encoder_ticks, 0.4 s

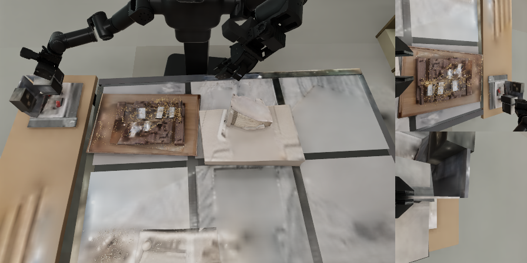R joints 13 -52 -61 -46 -54 42 -28, 108 -939 150, 2 -70 -72, -100 -1 -2, 3. L joints 46 144 68 -77 74 38 -76, 489 95 614, -1 -65 -76, -100 1 0, 26. Camera 1012 13 1256, -42 0 -91, 1 100 0
2192,1456,1357,1527,1434,2526,1731,3,2567,3691,2818,1170,2888,2482,1185,26

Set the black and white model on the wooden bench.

2179,1454,1373,1550,1441,2508,1744,0,2566,3691,2818,1170,2888,2482,1185,27
